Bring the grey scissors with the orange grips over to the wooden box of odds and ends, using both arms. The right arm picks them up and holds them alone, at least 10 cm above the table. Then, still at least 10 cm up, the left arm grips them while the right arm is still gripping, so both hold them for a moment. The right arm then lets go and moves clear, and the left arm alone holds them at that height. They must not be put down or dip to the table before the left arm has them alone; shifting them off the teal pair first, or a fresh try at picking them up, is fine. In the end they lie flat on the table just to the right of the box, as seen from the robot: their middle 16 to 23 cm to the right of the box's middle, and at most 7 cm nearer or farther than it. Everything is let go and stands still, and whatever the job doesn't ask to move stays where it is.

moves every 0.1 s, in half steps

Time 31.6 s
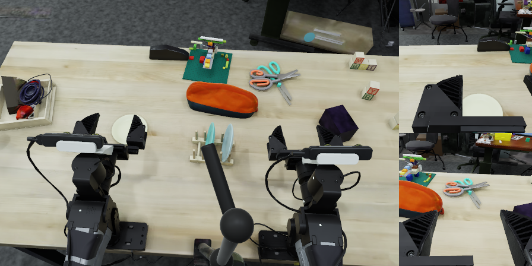C558 R564673365500506600600496500094 L443671372506503600600502494094

R499500514494498492500
R497502526489498484500
R496500544481496473500
R498482554480494465500
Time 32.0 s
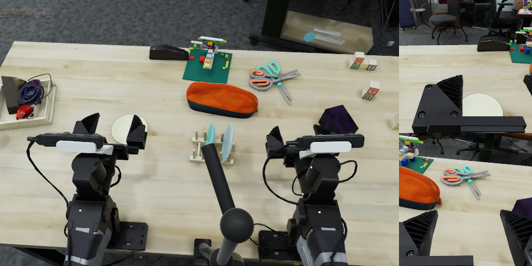C558 R563679370500518598599490502094 L443671372506503600600502494094

R497464564484490461500
R495458568486488457500
R493462570486484457500
R493460572488482457500
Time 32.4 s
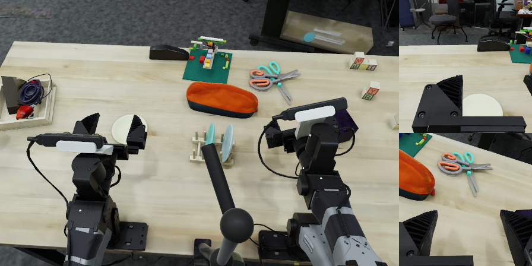C558 R563680380499535594595472512094 L443671372506503600600502494094

R493462574488480457494
R493464574488478457494
R491468574486474459492
R489470575486472461495
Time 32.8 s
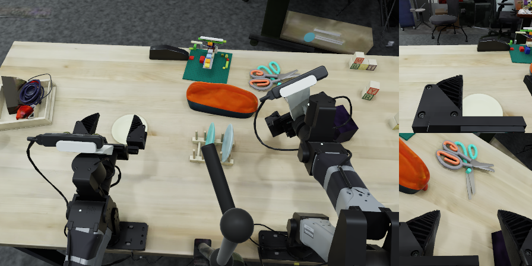C558 R563681391498549587586457527085 L443671372506503600600502494094

R488470577486470463494
R488472579488468463500
R488474579488466464494
R488478579488464464495
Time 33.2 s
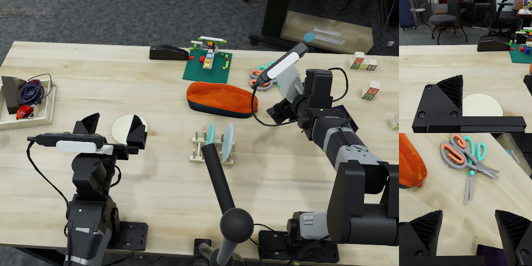C558 R563683401496563578573448545077 L443671372506503600600502494094

R486480581488462466494
R486482581489462468500
R486486581489460470494
R486488581489458472495
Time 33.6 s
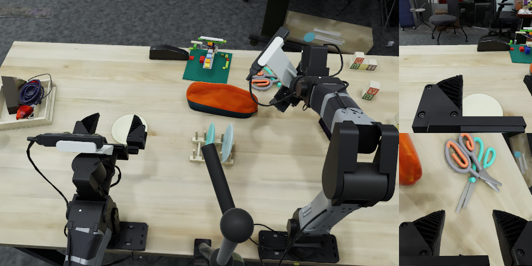C558 R562686412494574567555447564070 L443671372506503600600502494094

R486494579487456475494
R486496579489456474500
R486500579489454476494
R488504579489454478495
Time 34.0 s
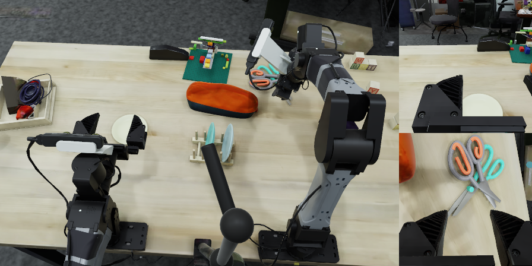C558 R562689422491584554534452581062 L443671372506503600600502494094

R486508577489452480500
R485514575489452482500
R485516569491454486500
R487516563494458490500
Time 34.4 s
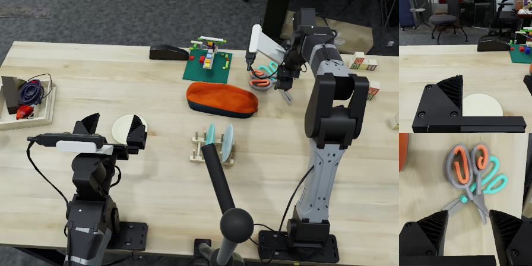C558 R561695431489591540512461591061 L443671372506503600600502494094

R486512553496462492500
R488508545500472496500
R490504539504480498500
R489504531504486502500
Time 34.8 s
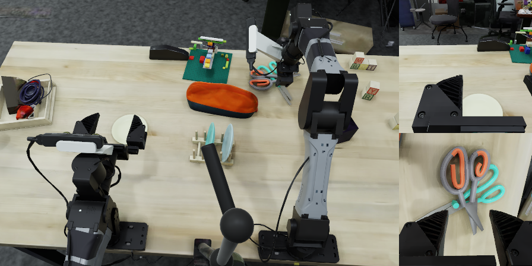C558 R561698436487593536499464593061 L443671372506503600600502494094

R489504527504488502500
R489506525502490502500
R489508523502492502500
R489508525502492502500
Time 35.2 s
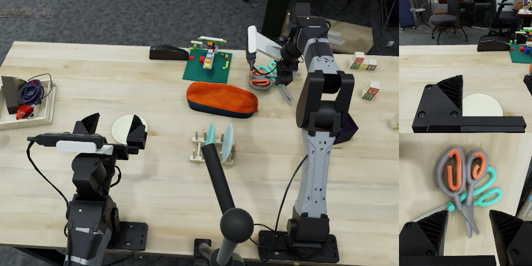C558 R560699438487593535496464593061 L443671372506503600600502494094

R489506519502494504500
R489502517502494504500
R489498513502496504500
R491496512504496504500
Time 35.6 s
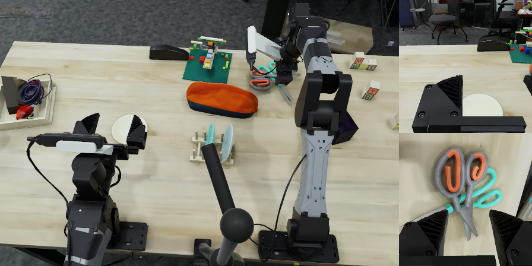C558 R560701439487593534495465593061 L443671372506503600600502494094

R490496510504496504500
R490496510502496504500
R490496510
R494498506
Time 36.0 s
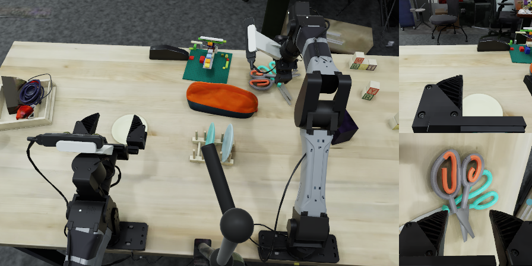C558 R560700440485592535494464593061 L443671372506503600600502494094

R496500500
hold
hold
hold
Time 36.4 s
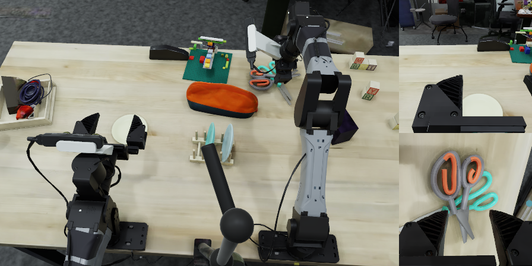C558 R559700440484592535494464593061 L443671372506503600600502494094

R506512492493506486500
R511522481485512473500
R517536483484518459500
R522542495488524453500
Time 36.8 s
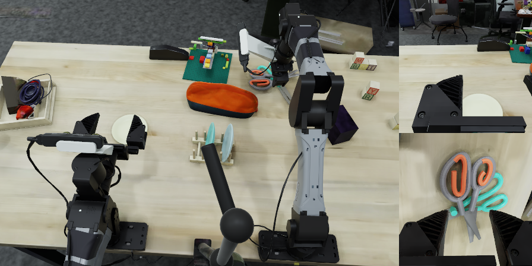C558 R558704438496596528491472596061 L443671372506503600600502494094

R528532499492522460500
R532526505497518474500
R534516506501514484500
R528512509502512490500
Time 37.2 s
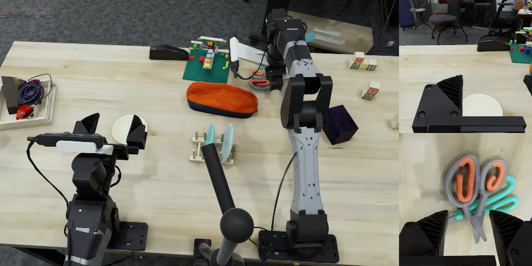C558 R559709438508597525492476597061 L443671372506503600600502494094

R522514509502510492500
R520514505502508494500
R518514505502508494500
R518514503500508496500
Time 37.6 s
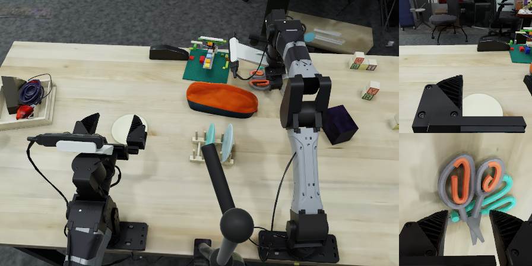C558 R560710439509596526493475596061 L443671372506503600600502494094

R518522499498508496500
R518522499498508496500
R516518499498508496500
R516516499498508496500
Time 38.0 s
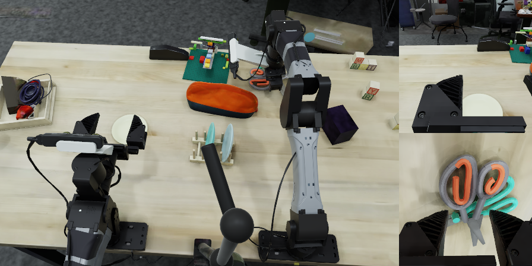C558 R560711439509596525493475597061 L443671372506503600600502494094

R516516501500506496500
R516516499500506496500
R516516497498506496500
R514516491496506496500
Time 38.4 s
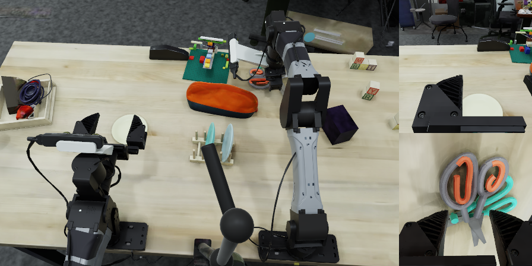C558 R560712440510596526494474596061 L443671372506503600600502494094

R512512493496506498500
R510508494
R508502496
R504498498
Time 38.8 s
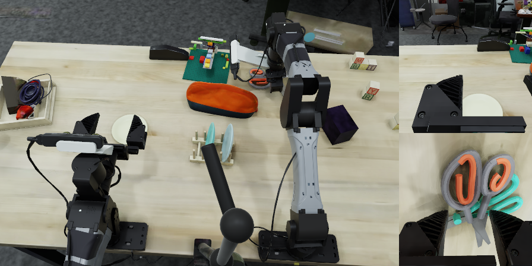C558 R562713440512596525496476597061 L443671372506503600600502494094

R500496498
R498496498
R498496502
R498496502
R498496502
R498496502
R498496502
R498496502
R498496502
R498496502
R498496502
R498496502
R498496502
R498496502
R498496502
R500496506
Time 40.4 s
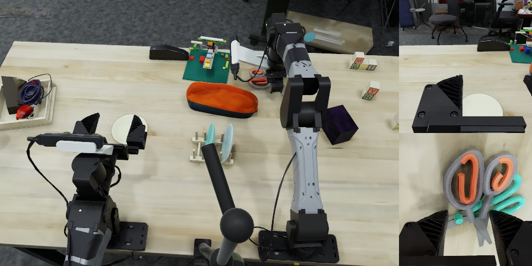C558 R562713439512596524496477597061 L443671372506503600600502494094

R505498512504500500500
R505498514504498500492
R505506512502498500492
R504508510502498500488
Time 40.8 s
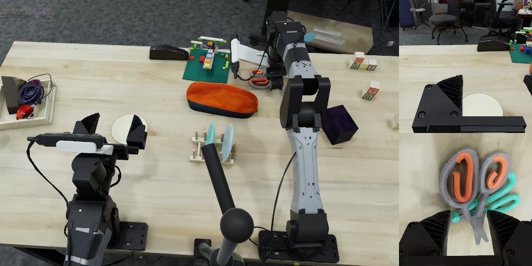C558 R562712440512596525496475597052 L443671372506503600600502494094

R504510506500498500491
R504512504500498500485
R504514504500498500488
R504516500498498500460
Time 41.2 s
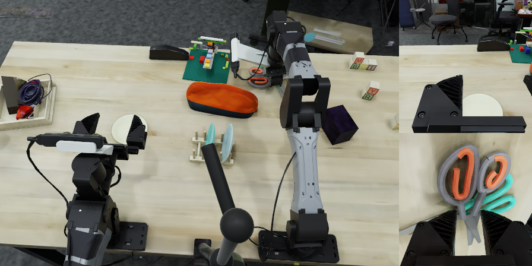C558 R562712441512596527496473596035 L443671372506503600600502494094

R506516496496498500465
R506516496496498500467
R504516496496498500467
R504516496496498500467
R504516496
R504516496
R504516496
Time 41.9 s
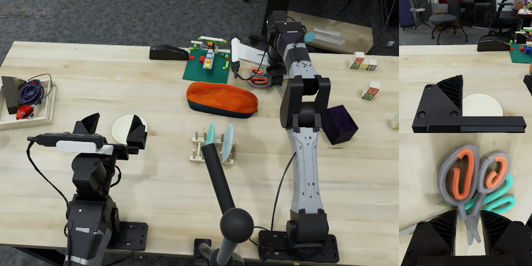C558 R562712441511596527495473596034 L443671372506503600600502494094

R504516496
R504514496
R504514496
R504514496
R504514496
R502514500496502498515
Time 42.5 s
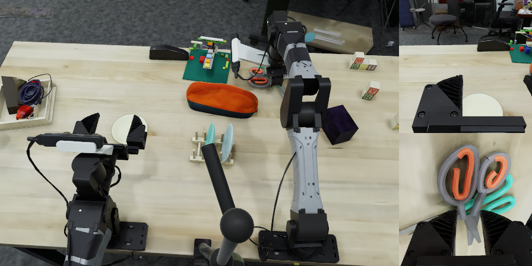C558 R562712441511596527495473596034 L443671372506503600600502494094

R500512502496502498515
R502512502498502498513
R498494504
R500496500
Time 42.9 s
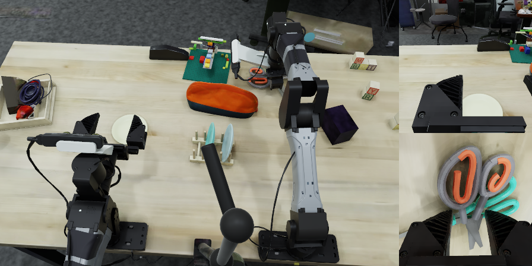C558 R562714442511596525495475597047 L443671372506503600600502494094

R500496500
R500496500
R500496500
R500496500
R500496500
R500496500
R500496500
R500496500500500498460
R500496500500500498460
R498494502502500498465
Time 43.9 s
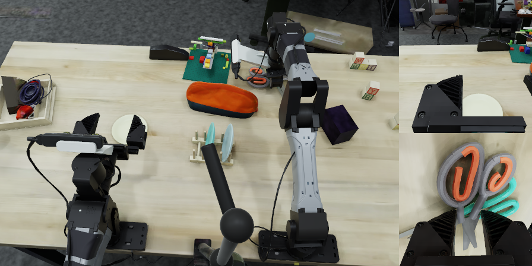C558 R562714442511596525495475597035 L443671372506503600600502494094

R498494500502502498465
R498494500500502498465
R498496498
R496494502
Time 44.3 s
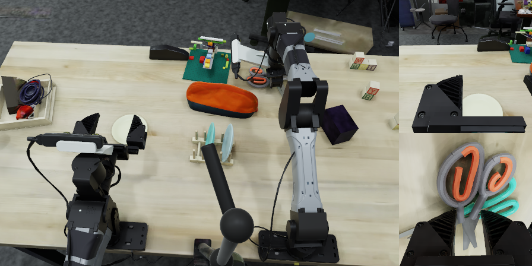C558 R562714442511596525495475597035 L443671372506503600600502494094

R498494502
R500494500
R500494502
R502494502
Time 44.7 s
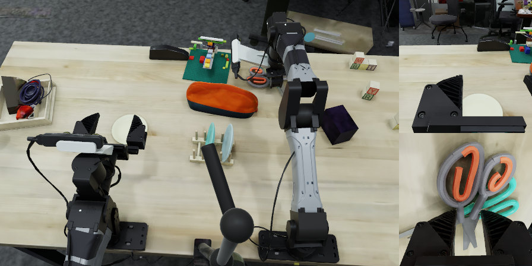C558 R562714442511596525496475597035 L443671372506503600600502494094

R502494502
R502494502
R500494502
R500496502
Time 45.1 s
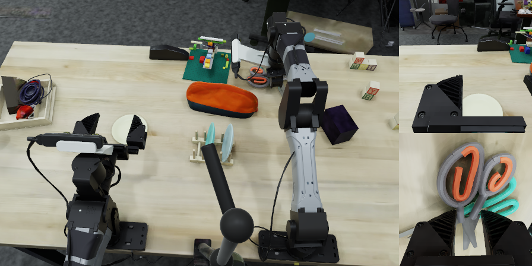C558 R563714442512596525496475597035 L443671372506503600600502494094

R500496502
hold
hold
R500496500
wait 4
R498486500502498502490
R498476500504498502490
R498456498506498502490
R498438498510498502490
R496416498518506505490
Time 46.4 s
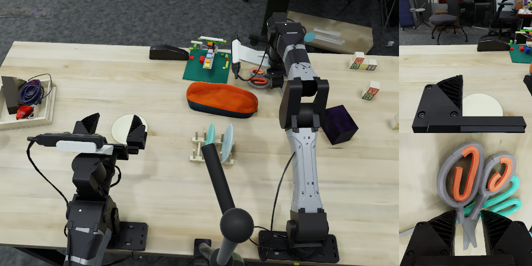C558 R563714441512596524496476597035 L443671372506503600600502494094

R494396500527514511490
R488378499527526521490
R482370497525534527490
R472378491522540533490
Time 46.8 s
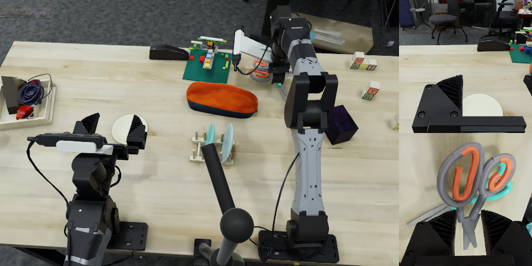C558 R563703439511595530510469595035 L443671372506503600600502494094

R467390481518544537490
R459398476514544539490
R453402470510544540490
R446408468508544540490
